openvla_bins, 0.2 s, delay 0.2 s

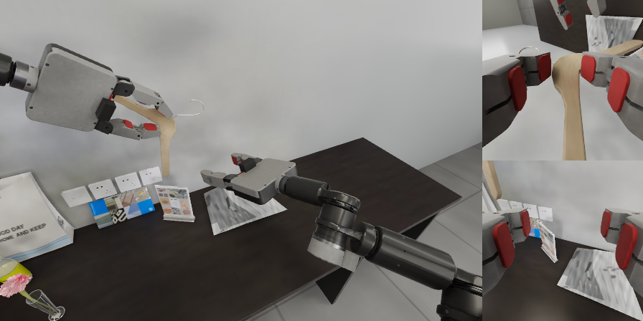R -68 21 752, -62 -13 77, 74 -41 53, 106. L -211 -106 618, 60 14 79, -61 71 34, 38. Base. Camera 891, 0 -79 -62

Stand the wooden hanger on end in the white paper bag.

128 128 128 128 128 128 254 128 128 128 128 128 128 90 128 136 129
